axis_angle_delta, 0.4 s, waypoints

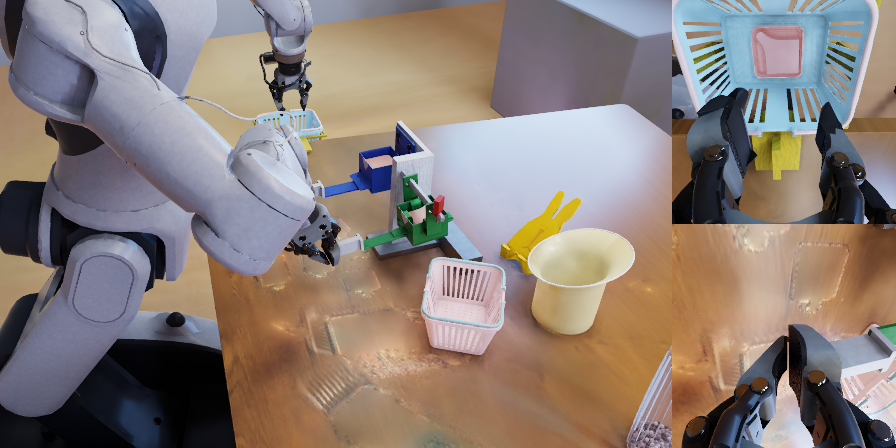R 301 -68 78, 36 13 -92, 88 30 38, 0. L 223 566 63, -1 16 -99, 97 24 3, 48. Camera 282 -989 822, 3 81 -59, 100 -3 0

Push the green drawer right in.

right position: 0.6 0.2 0.2; rotation: -0.41 -0.84 -0.35 1.1
left position: -0.1 -0.1 0.0; rotation: 0.80 0.42 -0.43 0.8; gripper: 4.8
